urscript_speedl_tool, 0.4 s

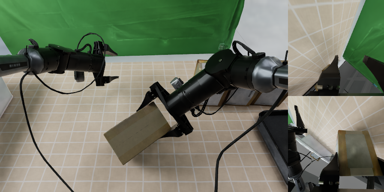R 11 397 264, -69 72 -7, 59 49 -64, 79. L -118 410 513, 53 60 60, -3 -69 72, 75. Camera 519, -2 75 67, 100 2 0

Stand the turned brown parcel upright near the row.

speedl(in_tool([0.087, -0.075, -0.063, 0.05, 0.14, -1.45]), a=5) # right
rq_move(96) # right
speedl(in_tool([0.000, 0.000, 0.000, 0.00, 0.00, 0.00]), a=5) # left
rq_move(66) # left
